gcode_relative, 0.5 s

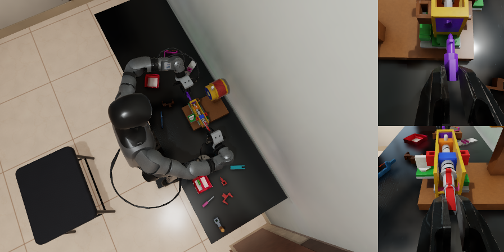R 310 -80 99, -3 95 -31, 100 3 -1, 10. L 300 140 101, 1 -64 -77, -100 -4 2, 14. Camera 87 -322 1257, 12 25 -96, 90 -44 0

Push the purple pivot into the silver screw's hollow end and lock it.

T1 G91 G1 X0.0 Y0.0 Z0.0 A0.0 B0.0 C0.0 S0.0
T2 G91 G1 X0.3 Y0.2 Z0.0 A0.0 B0.0 C0.0 S0.0
